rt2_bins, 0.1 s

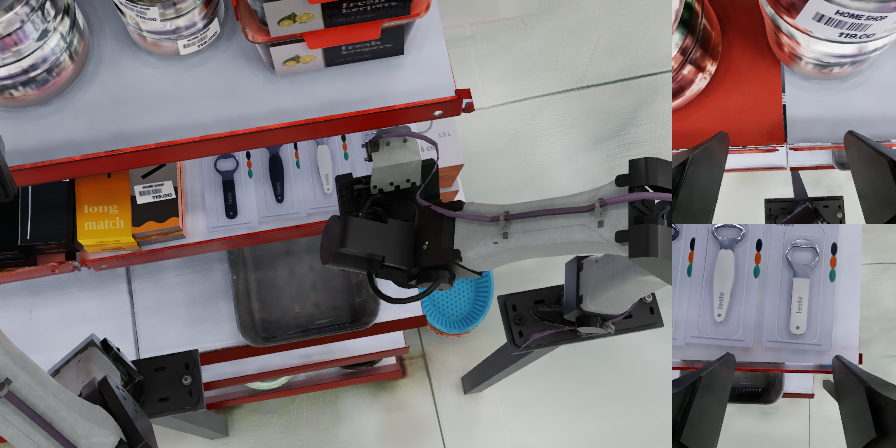R 184 -69 382, 81 2 -59, 2 -100 0, 74. L 187 349 733, 85 -1 -53, -3 -100 -2, 87. Camera -152 52 1430, 28 -5 -96, -18 -98 0

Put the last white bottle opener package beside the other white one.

0 124 126 130 127 129 127 0 128 128 128 128 128 128 0
